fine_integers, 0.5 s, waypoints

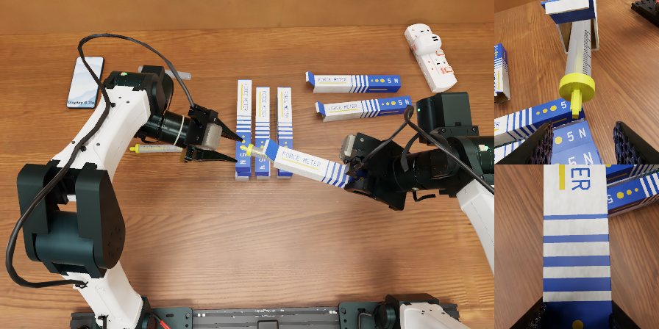R 249 -167 191, 18 49 -86, 94 -34 0, 32. L 324 55 175, -20 -90 -39, -94 28 -17, 39. Camera 68 26 801, 34 0 -94, -3 -100 -1
24865,-16690,19096,-22553,-15910,-6312,3186,32357,5531,17549,11646,-17688,9711,3898

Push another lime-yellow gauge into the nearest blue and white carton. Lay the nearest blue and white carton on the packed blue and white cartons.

24865,-16670,19106,-22541,-15903,-6320,2962,32318,4690,18359,11248,-17388,10211,2115
